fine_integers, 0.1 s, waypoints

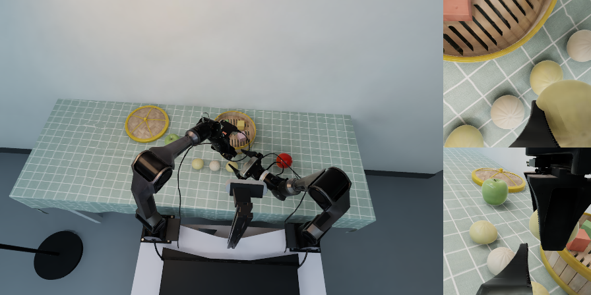R 265 -9 136, 62 75 -22, 78 -58 23, 76. L 296 37 128, 6 -30 -95, -62 -76 20, 44. Camera -168 43 1024, 48 2 -88, 6 -100 1
26466,-904,13613,-18540,-11596,-16553,7592,29577,3746,12796,27143,-9272,2188,4384

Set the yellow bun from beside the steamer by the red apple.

27886,1464,13359,-18509,-11576,-16572,7630,29568,3771,12847,27213,-9226,2221,3950
